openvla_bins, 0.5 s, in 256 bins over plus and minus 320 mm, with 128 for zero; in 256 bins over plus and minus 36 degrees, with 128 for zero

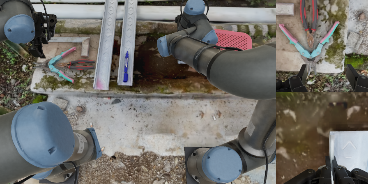R 208 -207 1093, -3 38 92, 100 5 1, 4. L -389 -174 883, -5 42 91, 3 91 -42, 66. Camera 973, -1 -36 -93

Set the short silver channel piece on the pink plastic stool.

128 124 117 128 128 128 0 128 128 128 128 128 128 193
